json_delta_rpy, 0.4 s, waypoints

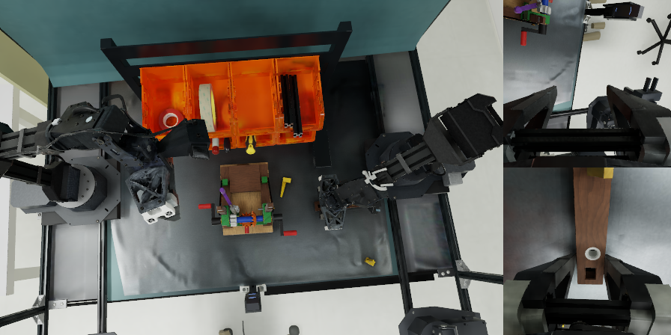R -99 -234 13, 0 1 -100, -100 0 0, 28. L -110 130 413, -44 -23 -87, -86 -18 48, 54. Camera -198 -10 1043, 22 -1 -98, -8 -100 0

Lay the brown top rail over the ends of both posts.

{"right": {"position": {"x": -12.0, "y": 21.6, "z": 50.6}, "rotation": {"roll": 8.9, "pitch": 5.7, "yaw": -4.7}, "grip": 0.00}, "left": {"position": {"x": -1.1, "y": -31.6, "z": -18.8}, "rotation": {"roll": -11.4, "pitch": -9.3, "yaw": -9.0}, "grip": 0.98}}
